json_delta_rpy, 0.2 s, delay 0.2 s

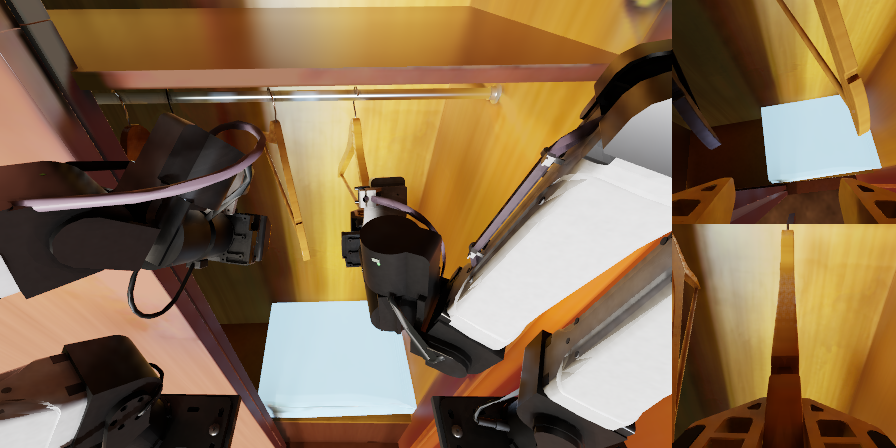R 264 -53 137, 99 7 -9, 7 -100 3, 12. L 221 147 138, 73 -3 -68, -10 -99 -7, 51. Camera -85 -2 437, 73 1 -68, 1 -100 0

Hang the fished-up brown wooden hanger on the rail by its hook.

{"right": {"position": {"x": 8.4, "y": -2.1, "z": -11.5}, "rotation": {"roll": -0.1, "pitch": 2.4, "yaw": 1.0}, "grip": 0.55}, "left": {"grip": 0.56}}
